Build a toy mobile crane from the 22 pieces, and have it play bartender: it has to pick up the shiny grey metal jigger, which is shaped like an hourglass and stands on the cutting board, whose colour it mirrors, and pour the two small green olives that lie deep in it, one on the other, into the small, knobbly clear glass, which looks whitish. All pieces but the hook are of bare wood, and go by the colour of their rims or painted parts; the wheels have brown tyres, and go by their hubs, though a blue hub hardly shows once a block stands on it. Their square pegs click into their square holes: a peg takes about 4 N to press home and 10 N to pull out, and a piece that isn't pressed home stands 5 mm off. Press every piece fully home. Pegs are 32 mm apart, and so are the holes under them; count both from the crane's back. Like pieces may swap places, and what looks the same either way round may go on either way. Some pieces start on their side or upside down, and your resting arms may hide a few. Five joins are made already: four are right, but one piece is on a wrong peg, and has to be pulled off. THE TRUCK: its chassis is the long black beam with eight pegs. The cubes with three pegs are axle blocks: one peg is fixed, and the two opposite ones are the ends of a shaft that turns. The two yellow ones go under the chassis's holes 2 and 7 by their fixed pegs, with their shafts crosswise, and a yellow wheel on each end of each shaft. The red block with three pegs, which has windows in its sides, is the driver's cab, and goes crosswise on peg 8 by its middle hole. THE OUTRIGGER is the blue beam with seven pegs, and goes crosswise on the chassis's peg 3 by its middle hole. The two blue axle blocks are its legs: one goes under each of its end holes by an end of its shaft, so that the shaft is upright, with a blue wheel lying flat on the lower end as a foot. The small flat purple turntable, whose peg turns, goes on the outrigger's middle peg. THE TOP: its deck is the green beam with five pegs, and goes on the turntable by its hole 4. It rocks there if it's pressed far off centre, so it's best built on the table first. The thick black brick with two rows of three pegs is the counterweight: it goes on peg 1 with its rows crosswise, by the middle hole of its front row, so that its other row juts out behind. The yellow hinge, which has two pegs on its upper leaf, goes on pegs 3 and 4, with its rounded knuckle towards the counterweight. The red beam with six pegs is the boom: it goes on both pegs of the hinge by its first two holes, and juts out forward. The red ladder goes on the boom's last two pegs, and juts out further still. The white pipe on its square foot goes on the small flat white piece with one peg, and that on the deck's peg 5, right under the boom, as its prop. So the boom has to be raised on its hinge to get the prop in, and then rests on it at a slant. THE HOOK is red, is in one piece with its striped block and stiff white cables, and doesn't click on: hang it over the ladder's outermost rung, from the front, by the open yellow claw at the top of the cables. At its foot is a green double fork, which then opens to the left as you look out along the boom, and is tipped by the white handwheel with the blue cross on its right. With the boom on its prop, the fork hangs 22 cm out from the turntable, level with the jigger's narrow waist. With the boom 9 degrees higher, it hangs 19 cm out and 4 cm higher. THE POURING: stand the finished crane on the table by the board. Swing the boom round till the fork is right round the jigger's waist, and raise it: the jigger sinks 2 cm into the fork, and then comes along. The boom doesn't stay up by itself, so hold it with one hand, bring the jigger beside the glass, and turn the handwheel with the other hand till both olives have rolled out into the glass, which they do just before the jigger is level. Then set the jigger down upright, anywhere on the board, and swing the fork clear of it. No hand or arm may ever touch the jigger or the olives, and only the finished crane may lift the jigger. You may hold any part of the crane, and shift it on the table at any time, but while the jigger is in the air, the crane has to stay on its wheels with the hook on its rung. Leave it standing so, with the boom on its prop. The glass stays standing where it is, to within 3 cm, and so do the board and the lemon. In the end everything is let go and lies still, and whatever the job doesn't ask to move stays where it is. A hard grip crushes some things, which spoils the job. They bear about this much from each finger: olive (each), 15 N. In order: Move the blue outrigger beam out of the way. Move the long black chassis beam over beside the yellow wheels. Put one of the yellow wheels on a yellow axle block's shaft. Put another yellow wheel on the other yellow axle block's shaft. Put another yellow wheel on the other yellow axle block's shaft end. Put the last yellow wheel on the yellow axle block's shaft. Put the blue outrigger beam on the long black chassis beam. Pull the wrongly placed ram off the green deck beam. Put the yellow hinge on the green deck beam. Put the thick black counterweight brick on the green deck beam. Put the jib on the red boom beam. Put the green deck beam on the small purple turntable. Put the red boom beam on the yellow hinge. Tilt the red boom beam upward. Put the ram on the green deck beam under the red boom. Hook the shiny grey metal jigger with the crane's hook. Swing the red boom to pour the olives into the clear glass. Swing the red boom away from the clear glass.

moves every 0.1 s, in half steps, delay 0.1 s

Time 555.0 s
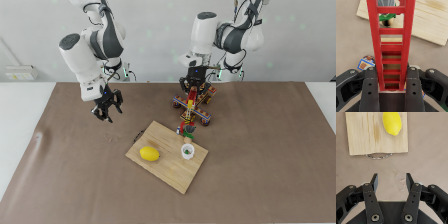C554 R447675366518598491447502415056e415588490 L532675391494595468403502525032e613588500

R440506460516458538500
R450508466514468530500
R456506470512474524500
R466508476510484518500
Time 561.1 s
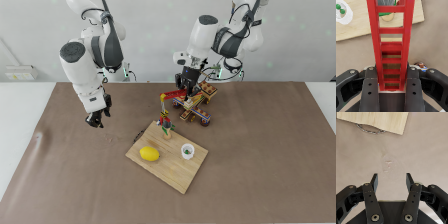C554 R438675361500600501466501406056e419592479 L522677395481596479430502572032e610588497

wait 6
L498502498
L496504496502500498490
L494506494504500496490
L492508492504500494490
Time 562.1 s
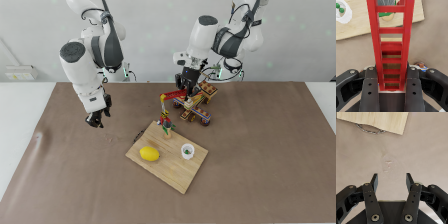C554 R438675361500600501466501406056e419592479 L522677395482596480431502572032e609588496

L490508490506500492490
L488510490506500492490
L488508490506500494490
L488508488504498494490
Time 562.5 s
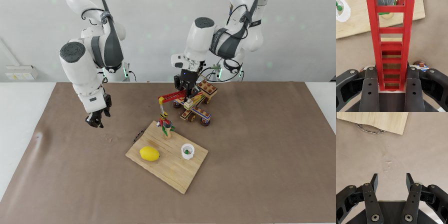C554 R438675361500600501466501406056e419592479 L521679394486598483431502572032e606589495

L492504490
L494502494
L496500496
hold
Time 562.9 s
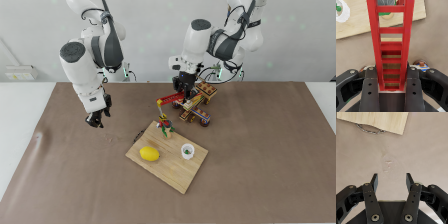C554 R438675361500600501466501406056e419592479 L520679393487598484431503572032e604590493

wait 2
L506500508502500500490
L512502516
L514502522502504498490
L516500528502508498490
L514500530502512500490
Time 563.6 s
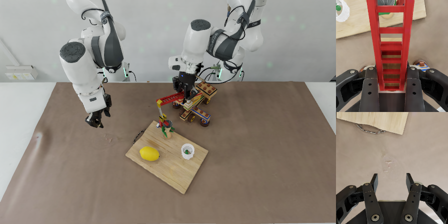C554 R438675361500600501466501406056e419592479 L520680394488598485432503573032e604590493

L512500532502516500490
L510500532502516500490
L510500532502516500490
L510500532502516500490
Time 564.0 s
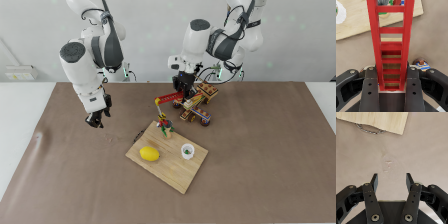C554 R438675361500600501466501406056e419592479 L520680395487598486437503578032e604590493

L510498530502516502490
L510498530502516502490
L510498530500516502490
L510498532500516502490
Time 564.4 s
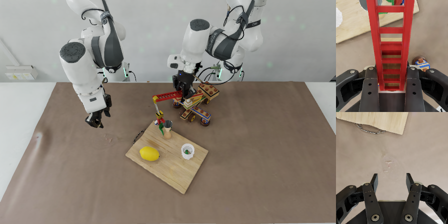C554 R438675361500600501466501406056e419592479 L519680396486598487442503581032e603590493

L510498532500518502490
L512498532502518502490
L512498532502516502490
L512498534502516502490
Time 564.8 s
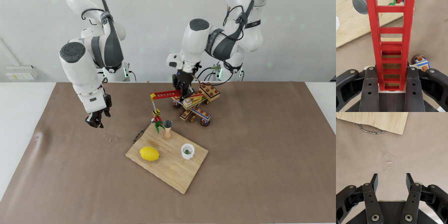C554 R438675361500600501466501406056e419592479 L518680397485598488448502585032e603590493

L512498534500516500490
L512498534500516500490
L514498534500516502490
L514498534502516502490
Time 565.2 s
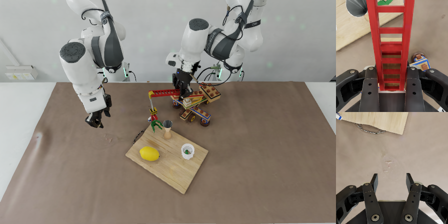C554 R438675361500600501466501406056e419592479 L517680398485598489454503589032e603590493

L516498534502516502490
L516498530502510502490
L518498528500506502490
L518498526
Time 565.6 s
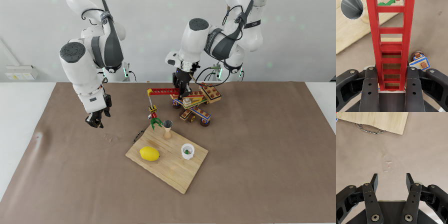C554 R438675361500600501466501406056e419592479 L517680399484598490458503591032e604590494

L518498526
L518498526
L516498524
L512498518
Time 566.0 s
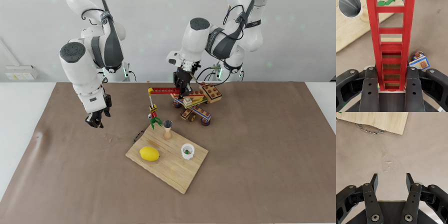C554 R438675361500600501466501406056e419592479 L518680401484598491459502591032e605589495

L506498510
hold
L494500496
L494500494
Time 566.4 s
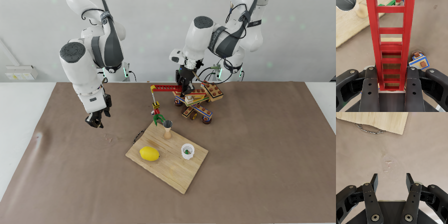C554 R438675361500600501466501406056e419592479 L520680403483598491460501592032e608589496

L494500494
L494502494
L496502494
L496502492
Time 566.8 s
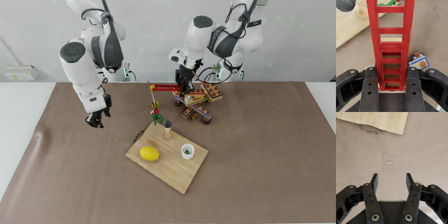C554 R438675361500600501466501406056e419592479 L519679404483598491461502592032e608589496

L498502492
L498502492
L498502492
L498502492
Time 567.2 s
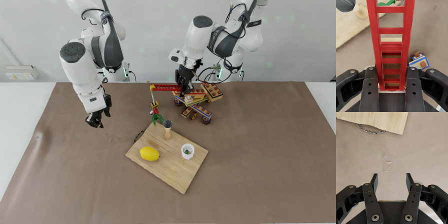C554 R438675361500600501466501406056e419592479 L519679403483598491460502592032e608589496

L498502492
L498502492
L498502494
L498502494
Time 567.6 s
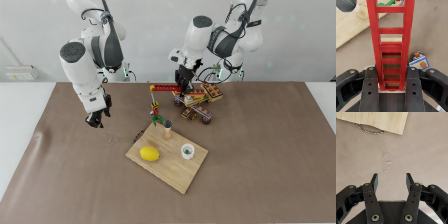C554 R438675361500600501466501406056e419592479 L519679403483598490459502591032e608589496

L500502496
hold
hold
hold
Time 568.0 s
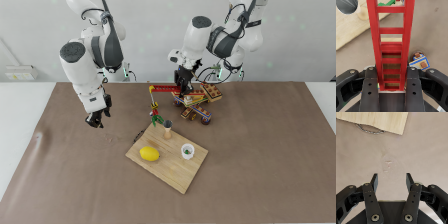C554 R438675361500600501466501406056e419592479 L518679402483598490459502591032e607589496

L504502500
L504502502
L504502502502502498518
L504502502502502498518
L504500502502502498518
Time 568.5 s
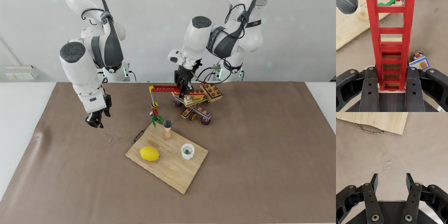C554 R438675361500600501466501406056e419592479 L518680402483598490459502591039e607589496

L504500502502502500511
hold
L498500504
L498500504
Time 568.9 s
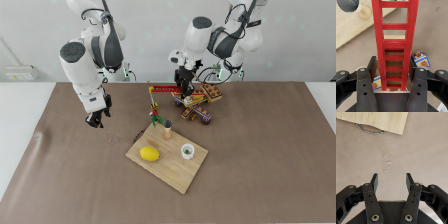C554 R438675361500600501466501406056e419592479 L519680402484598490459502591050e607589496

L498500504
L496500502
L496498502
L496498502
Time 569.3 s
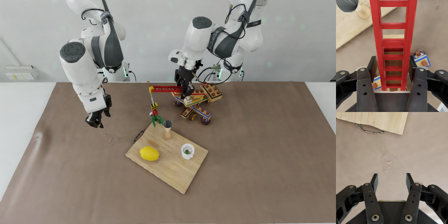C554 R438675361500600501466501406056e419592479 L519680402484598491460502592050e607589496

L500484504
L502468506
L530450510502494500500
L560436514502488500500
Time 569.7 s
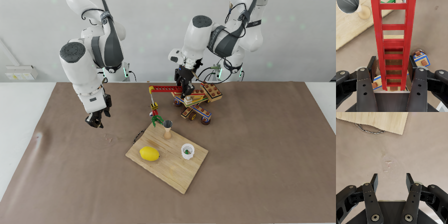C554 R438675361500600501466501406056e419592479 L519677402484598491460502592050e608589496

L614446519504478498500
L660460521506468496500
L692482527506462494500
L706502534508458492500
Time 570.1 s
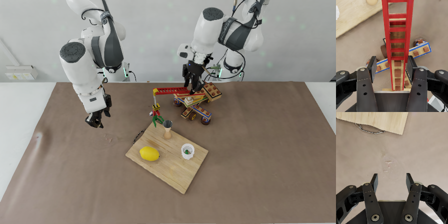C554 R438675361500600501466501406056e419592479 L540671402489599494449500586050e617588502

L706514540508458492500
L700518542506458494500
L688518541504460494500
L680518541504460494500e569514585
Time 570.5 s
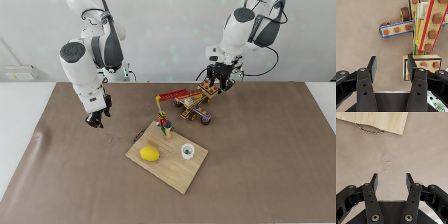C554 R438675361500600501466501406056e419592479 L567672403494600497435498576050e626588509

L658516541504464494500e553514578
L642516537502468492500
L616514533500472492500
L596512529498476494500
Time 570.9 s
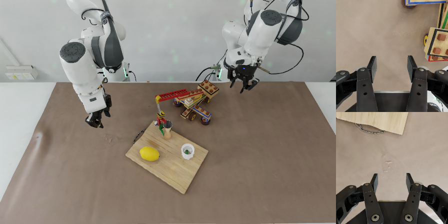C554 R438675361500600501466501406056e419592479 L590674406498600501424498565050e631589516

L570510527498480496500
L556508524498484496500
L534506524496488498500
L520504522496490498500
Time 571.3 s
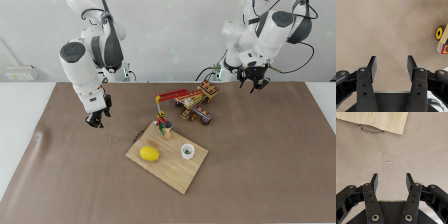C554 R438675361500600501466501406056e419592479 L599675407500600502420499560050e633589519

L510504520496492498500
L508504520496494498500
L508502520496494500500
L508502520496494500500
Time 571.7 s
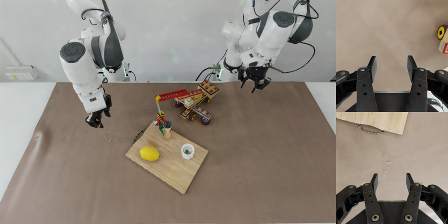C554 R438675361500600501466501406056e419592479 L599675407501600502419500559050e633590520

L506500518496496500500
L502500512
L498498506
hold
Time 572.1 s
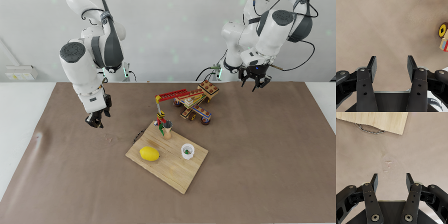C554 R438675361500600501466501406056e419592479 L600675410501600501418501557050e635590522

L496502494
L496502492
L496504492
L498502494
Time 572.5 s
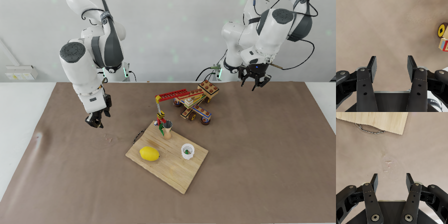C554 R438675361500600501466501406056e419592479 L600675410501600500418501557050e636591523

L500502494
L500502494
L500502496
L500502496
L500502496
L500502496
L500502496
L500502496
L500500496
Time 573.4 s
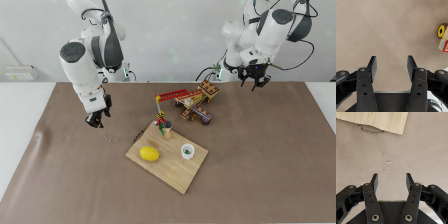C554 R438675361500600501466501406056e419592479 L600676410501600500418501557050e636591523

L500498496
L500496496
L502496498
L502496498
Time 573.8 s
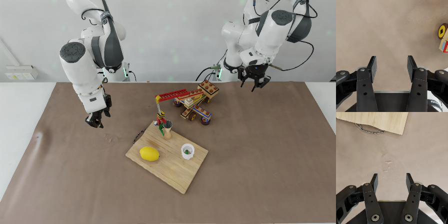C554 R438675361500600501466501406056e419592479 L600676409501600500418501557050e635590522

hold
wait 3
L486498500498502502500
L472494500498504504500
L438490496494506508500
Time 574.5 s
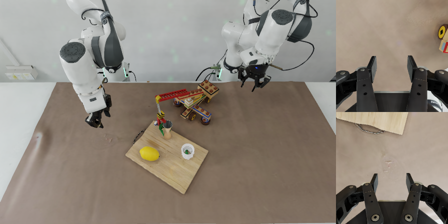C554 R438675361500600501466501406056e419592479 L599675409501600499418501558050e635590522

L410484493490510512500
L370478491486512518500
L346476491486514522500
L328474491484516522500
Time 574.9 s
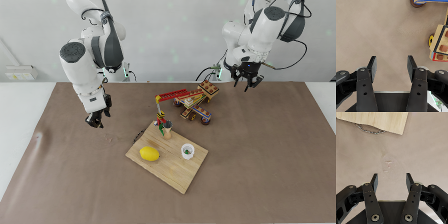C554 R438675361500600501466501406056e419592479 L584672407495600492422501563050e635590520

L322472489482516522500
L320472487482516522500
L320472487482516524500
L328474487484516522500
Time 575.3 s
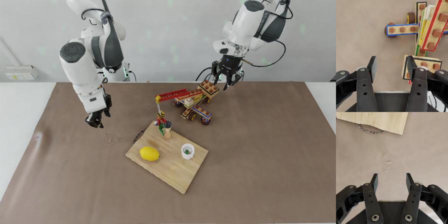C554 R438675361500600501466501406056e419592479 L558668405484597482429501570050e632589516

L338476485484514520500
L356480485486512518500
L370484485486510516500
L396498485490506514500
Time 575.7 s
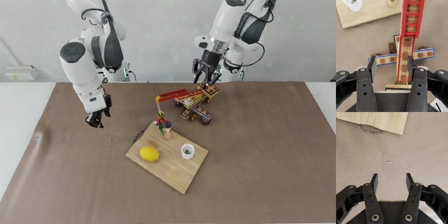C554 R438675361500600501466501406056e419592479 L535665403474593475435503576050e627588511

L416510485494504512500
L444520488498502510500
L464524490500500508500
L478516494502500506500
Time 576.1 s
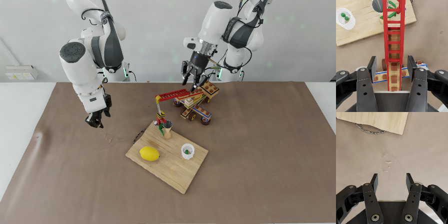C554 R438675361500600501466501406056e419592479 L526668400471592472436503577050e622587507

L486506498
L490498500
L492494502500500506500
L492494504500500506500
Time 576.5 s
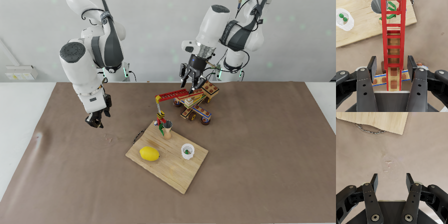C554 R438675361500600501466501406056e419592479 L525669400471592473436503577050e620587506

L494496504
L496498504
hold
hold
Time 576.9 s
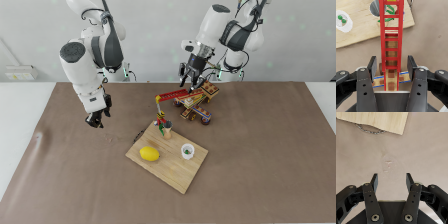C554 R438675361500600501466501406056e419592479 L524669400469591473436501577050e620587506

L504502502
L506502502
L506502502
L506502502
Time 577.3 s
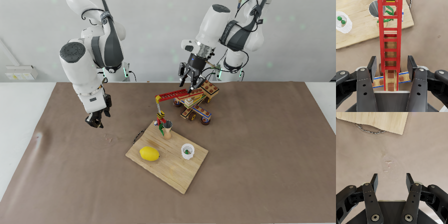C554 R438675361500600501466501406056e419592479 L523668400469591473436502577050e620587506

L506502502
L504502502
L504500502
hold
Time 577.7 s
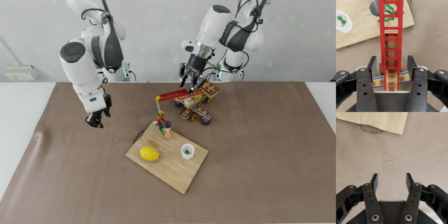C554 R438675361500600501466501406056e419592479 L524669400469591473436502577050e620587506

hold
hold
hold
hold
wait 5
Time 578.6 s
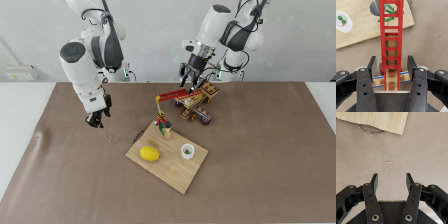C554 R438675361500600501466501406056e419592479 L524669400469591473436502577050e620587506

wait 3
L496512496
L492522492
L486534488
L482542484
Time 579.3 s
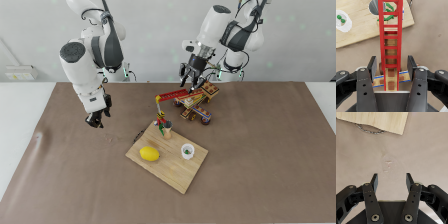C554 R438675361500600501466501406056e419592479 L524670401469591473436501577050e620587506

L482538482
L480538480
L480536478
L480534478
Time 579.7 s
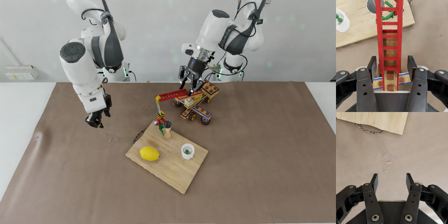C554 R438675361500600501466501406056e419592479 L524674400469591473436501577050e619587505

L480530480
L480530480
L480530480
L480530480
